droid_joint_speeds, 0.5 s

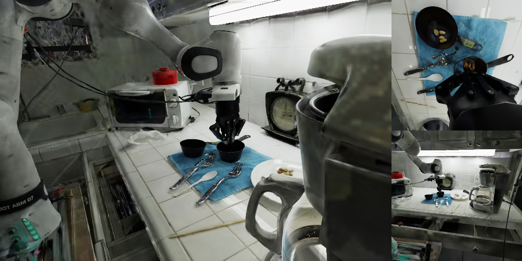R joints 2 20 -19 -112 7 131 71, 587 -165 50, -1 -1 -100, 100 0 -1, 7. Camera 162 -696 374, 47 81 -36, 85 -52 -7

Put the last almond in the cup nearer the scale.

[-0.01, 0.03, 0.01, 0.00, 0.02, 0.02, -0.01, 0.77]
